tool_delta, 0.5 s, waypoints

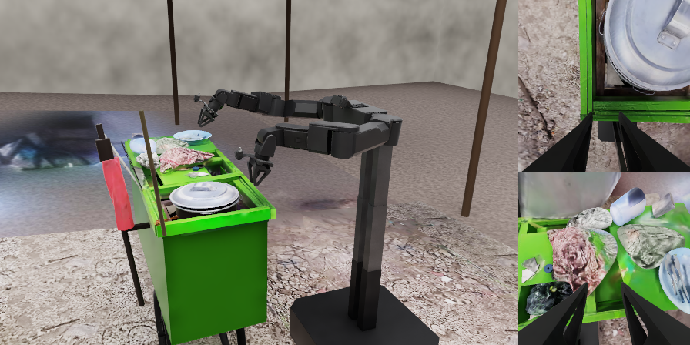R -283 535 2161, -62 77 -15, -23 0 97, 50. L -15 611 1581, -27 96 -11, -36 1 93, 38. Camera 702, 0 34 94, 100 0 0

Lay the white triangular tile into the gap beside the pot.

done
